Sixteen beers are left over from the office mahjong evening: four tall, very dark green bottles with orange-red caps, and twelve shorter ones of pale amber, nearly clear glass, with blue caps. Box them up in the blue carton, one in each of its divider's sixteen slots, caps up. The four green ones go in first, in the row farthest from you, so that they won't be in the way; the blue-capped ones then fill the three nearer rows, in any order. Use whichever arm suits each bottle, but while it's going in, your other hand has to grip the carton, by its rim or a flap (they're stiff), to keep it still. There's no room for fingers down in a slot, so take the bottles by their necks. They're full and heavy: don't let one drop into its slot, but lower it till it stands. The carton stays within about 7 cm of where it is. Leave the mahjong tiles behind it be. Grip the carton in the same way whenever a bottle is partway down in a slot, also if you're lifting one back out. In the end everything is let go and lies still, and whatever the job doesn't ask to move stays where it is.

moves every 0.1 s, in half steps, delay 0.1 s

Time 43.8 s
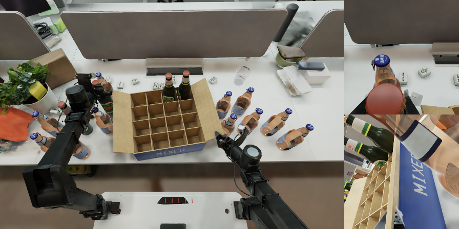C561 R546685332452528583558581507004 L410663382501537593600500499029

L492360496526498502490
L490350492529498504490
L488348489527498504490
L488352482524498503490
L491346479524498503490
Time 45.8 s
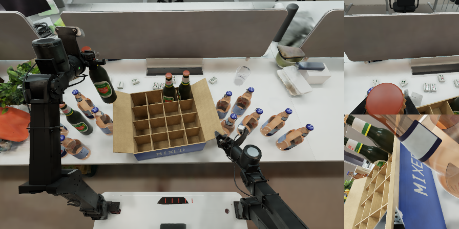C561 R546685332452528583558581507004 L427611374510542590599499489029

L566454519525512498490
L565456521525512498490
L563454523527512497490
L563456523527512497490
L563458523528512495490
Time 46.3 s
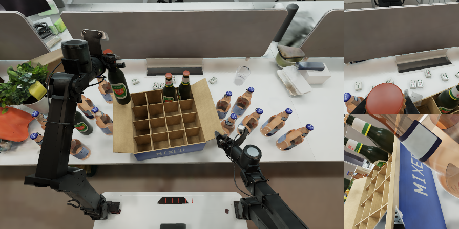C561 R546685332452528583558581507004 L442618378519544588598500479029

L565458521527512494490
L563456523527512494490
L563454523527510494490
L563454523527510494490
L561458522526510492490
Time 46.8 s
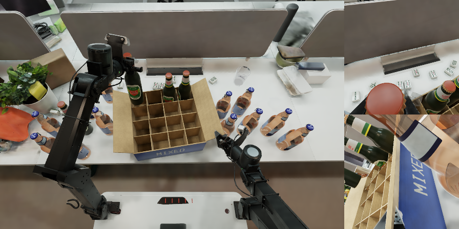C561 R546685332452528583558581506004 L459626383528545585595500469029

L557456520528510491490
L539446515528506491490
L531440513528504491490
L528436513528504491490
L525438512528504491490
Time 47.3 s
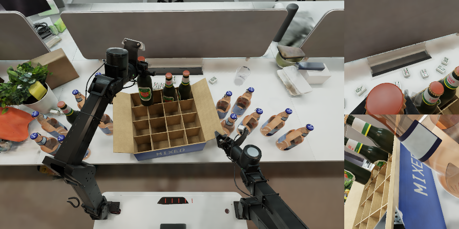C561 R546685332452528583558581506004 L468632386533545583593500463029

L522440512527502489490
L520438508525502491490
L514432507527502489490
L509432506527502489490
L509436506525502491490
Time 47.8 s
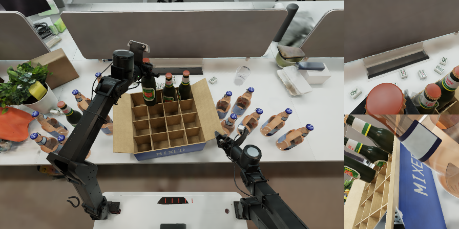C561 R546685332452528583558581506004 L472636387534544583592500462029

L508442504523502492490
L508446502522502493490
L507446500521502491490
L506446498519502492490
L503444498517502493490
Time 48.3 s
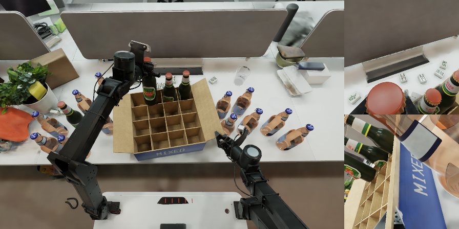C561 R546685332452528583558581506004 L473636389535541584592501462029

L503446498517502493490
L503446498517502493490
L503446498516502492490
L503448498516502492490
L503452498514500493490
L502456499514500496490
L499468498509500496490
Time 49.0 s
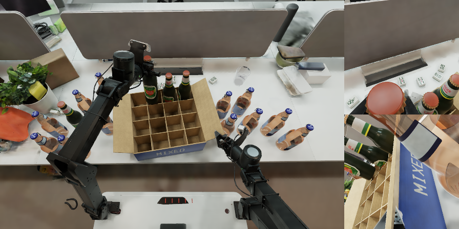C561 R546685332452528583558581506004 L473633389537538585592500461029

L497482499
L498490501
L500494500
hold
hold
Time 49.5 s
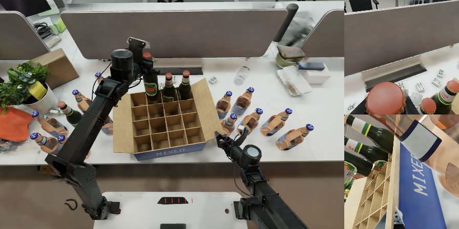C561 R546685332452528583558581506004 L474629388537534586592500461029

hold
L501508502
L504514502503500501490
L504520502
L502526503
L501530502
L501534502
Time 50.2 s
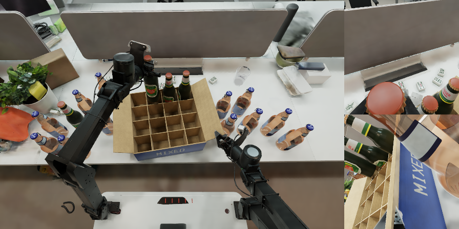C561 R546685332452528583558581506004 L474634389537534586592500460029

L502550503
L501562504
L501570504
L499564503
L499538503
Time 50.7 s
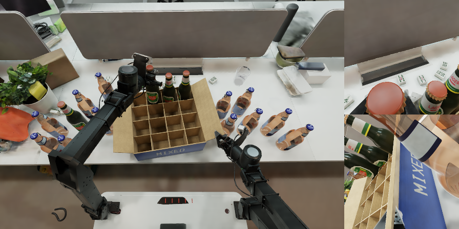C561 R546685332452528583558581506004 L474649389537535586592500460029

L499524503506500498490
L499520503506500498490
L501526502
L501526502
L501524502
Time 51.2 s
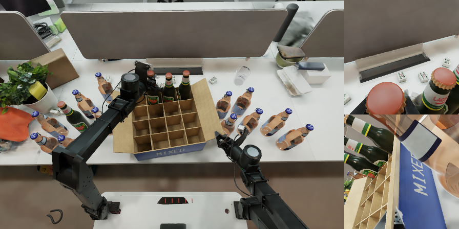C561 R546685332452528583558581506004 L474656389537533587592500460029

L501516502
L501516502
L499520503
L499524503
L501524502
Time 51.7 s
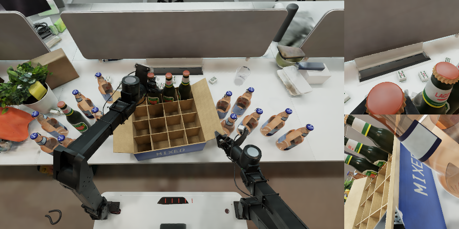C561 R546685332452528583558581506004 L474658389537532587592500460029

L502520503
L502516503
L502512503
L502512503
L499514503
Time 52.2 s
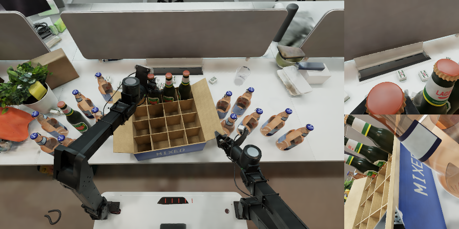C561 R546685332452528583558581506004 L474659389537532587592500460029

L499514503
L501512502
L501508502
hold
hold
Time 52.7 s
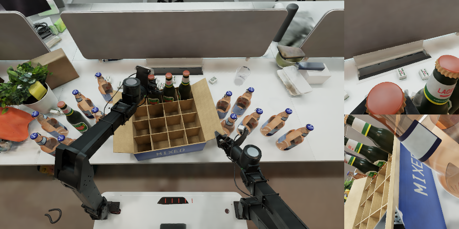C561 R546685332452528583558581506004 L474661389537533587592500460029

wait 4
L500518500496500501490
L500536500494500502490
L502532499494500502520
L502522499494500502520
L499524498492500503517
L495564489478500507500
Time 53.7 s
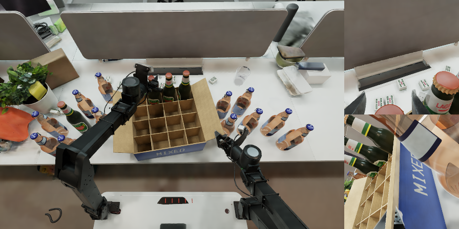C561 R546685332452528583558581506004 L475653391538521590592501461047

L495588489471500510500
L497590488471500510500
L495578489473500511500
L492548481479500509508
L491514475487500506508
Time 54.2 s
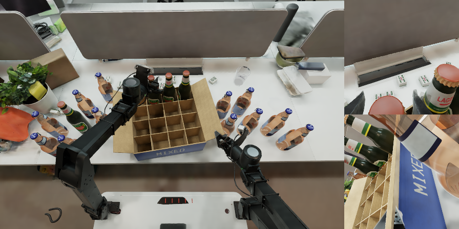C561 R546685332452528583558581506004 L475660390538529588592500460049

L480482460494498502505
L470466448
L456478445494496502500
L446496447492494503500
L437508453492492503500
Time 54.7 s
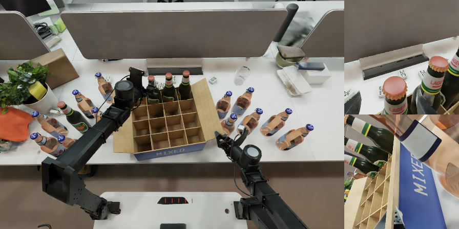C561 R546685332452528583558581506004 L467654380536530588593500462055

L437510456492492503500
L433508458492492503500
L433510458492492503500
L433512461492490503500
L434512462492490503500
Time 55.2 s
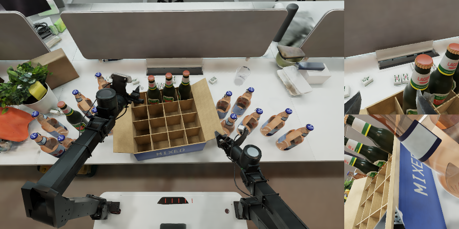C561 R546685332452528583558581506004 L452652371529531591595500469055

L434512462492490503500
L433514461492490503500
L433514461492488503500
L434514462492488503500
L434514462492488503500
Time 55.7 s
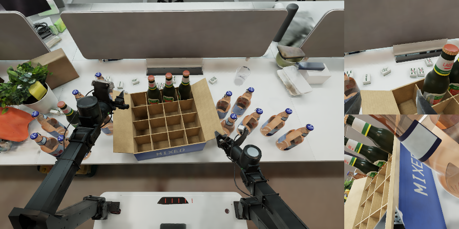C561 R546685332452528583558581506004 L436651363520531593598500479055

L434516462491488501500
L434518462491486501500
L434518462493486500500
L433516461491486501500
L434514462491484501500
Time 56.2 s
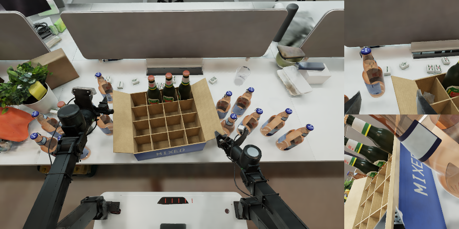C561 R546685332452528583558581506004 L419651355509531595600500491055

L434516462491484501500
L434518462492484498500
L434518462492482498500
L437516463492482498500
L436516461492480498500
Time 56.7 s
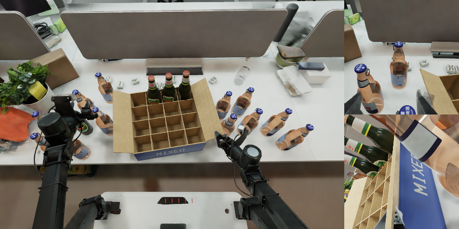C561 R546685332452528583558581506004 L404650347496531595600500504055

L439518464492482498500
L462518475492488498500
L469518480492490498500
L469516480492490498500
L467516479493488497500
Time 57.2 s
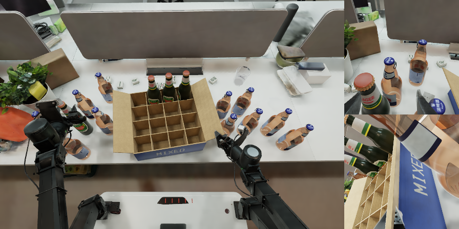C561 R546685332452528583558581506004 L393650341484532593599501517055

L473516482493490497500
L484516487493494497500
L488516489493496497500
L488516489493496497500
L487516487493494497500
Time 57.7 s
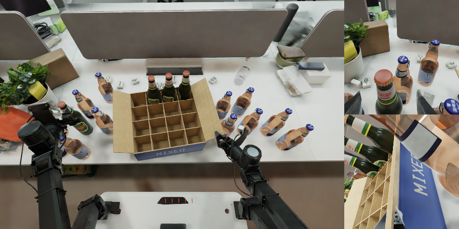C561 R546685332452528583558581506004 L387649339478532592597501523055

L487516487493494497500
L485516488493494497500
L488518489492494496500
L494518492492498496500
L497518495493498497500
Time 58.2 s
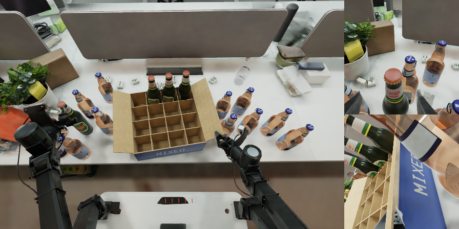C561 R546685332452528583558581506004 L385649337475532591597501526055

L499516496493500497500
L501514497493500497500
L501516497493500497500
L501512497
L499506498
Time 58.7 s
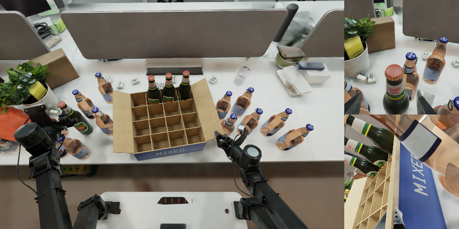C561 R546685332452528583558581506004 L384651336475534591596500526055

hold
hold
hold
hold
L497504507
L496510515
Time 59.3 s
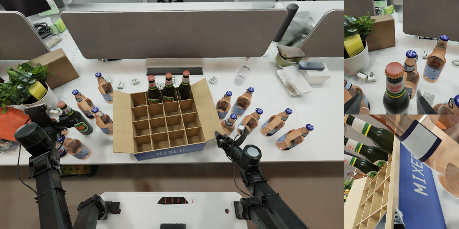C561 R546685332452528583558581506004 L384652336475535590596500526055

L491520533
L486528543
L483534550
L483530550
L482526548506496501500
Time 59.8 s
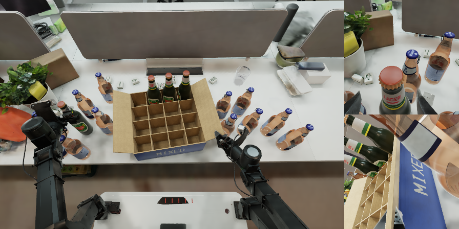C561 R546685332452528583558581506004 L382659346476537590597501525055

L483526547506496501500
L487518535506498501495
L491510523504498499495
L495502511503498501460
L498500504503498501460
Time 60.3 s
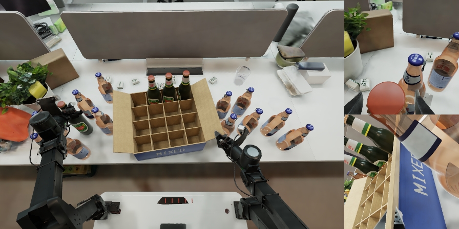C561 R546685332452528583558581506004 L380664353476536590597500526045

L498496501503498501462
L497494499503498501472
L497494499503498501472
L497496499503498501472
L497452502513498506490
L498410504524498510490
L504384502521500510490
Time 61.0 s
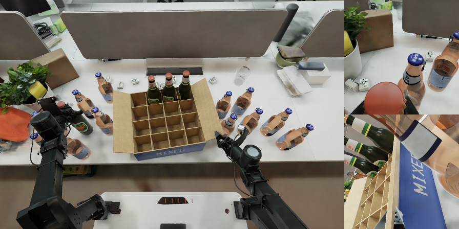C561 R546685332452528583558581506004 L379664353475536590596500527028

L509358503520502508490
L524330508521508510490
L521354510525508512490
L529358507524508510490
L538356513517510508490
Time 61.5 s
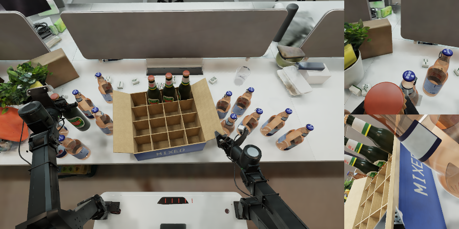C561 R546685332452528583558581506004 L382649353477537590597500525028

L547340519517512508490
L549330534523516509490
L549336541522516507490
L552350549519516507490
L556360551518514505490
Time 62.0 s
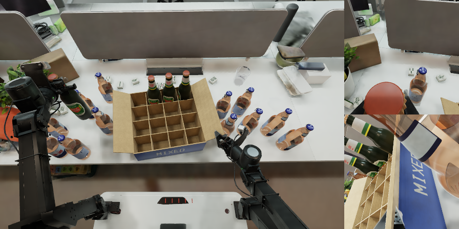C561 R546685332452528583558581506004 L392626360485539591599499516028

L554376545518512505490
L556388537519512504490
L560402525519514504490
L561412519519514504490
L565420514519514504490
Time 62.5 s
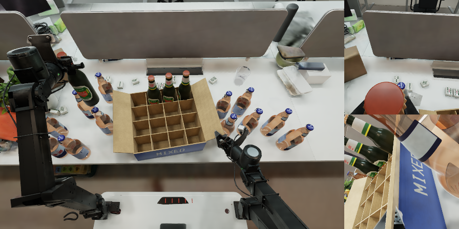C561 R546685332452528583558581506004 L405613370495541591600499506028

L568424512521514503490
L570430508523516502490
L572432507522516500490
L570438508522516500490
L569444509524514500490
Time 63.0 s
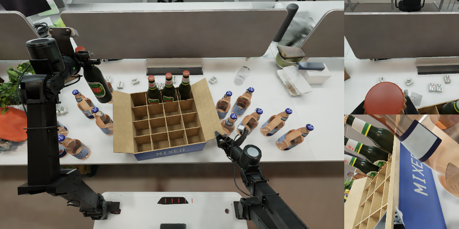C561 R546685332452528583558581506004 L423611374507543590600499492028

L568450512524514500490
L566452516525514498490
L564452517527512497490
L562458521527512497490
L557468524527510497490
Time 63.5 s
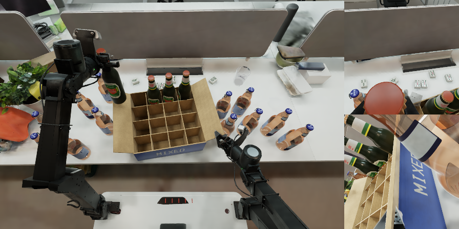C561 R546685332452528583558581506004 L439617377516545588598499482028

L554472524527510497490
L548474525528508495490
L542466523530506494490
L526446514532504493490
L517438510532504493490
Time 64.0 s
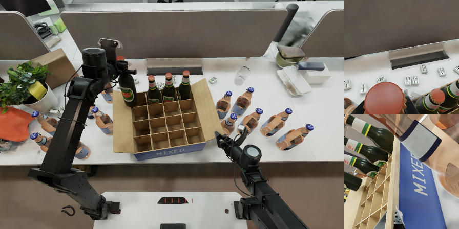C561 R546685332452528583558581506004 L449630382522547586597499476028

L514438510532502493490
L516440509530504494490
L513438506530504494490
L509434503528502495490
L506434501526502495490
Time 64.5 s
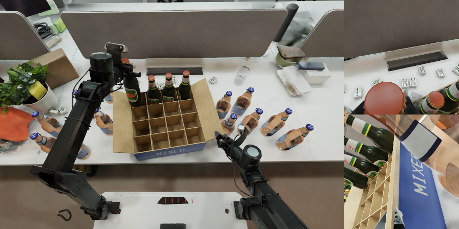C561 R546685332452528583558581506004 L452635384524545586597499474028

L503438501526500495490
L501442502526500495490
L502446503524500496490
L502448503524500496490
L501438502524500496490
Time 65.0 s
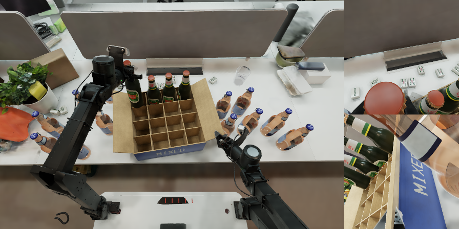C561 R546685332452528583558581506004 L453637384524544587596499474028

L501436502524500496490
L501438502522502497490
L501438502522500497490
L501436502522502497490
L501438502522502497490
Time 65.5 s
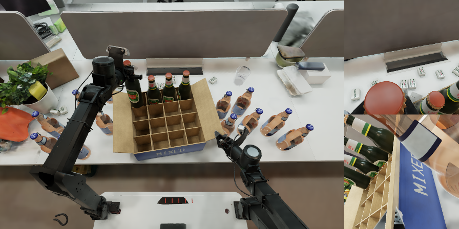C561 R546685332452528583558581506004 L453637384524543587597499474028

L501440502521502496490
L501446502519500497490
L501458502514500496490
L501476502508500497490
L500490500
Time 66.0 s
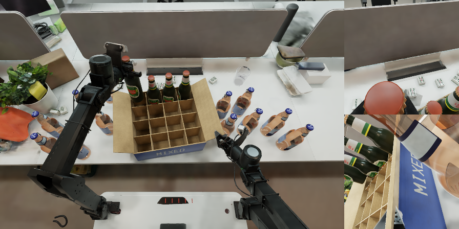C561 R546685332452528583558581506004 L453631385525535590596500473028

L500496500
L502496499
L502496499
L500496500
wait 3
L501506497
L501516494
L502524496
L503534501
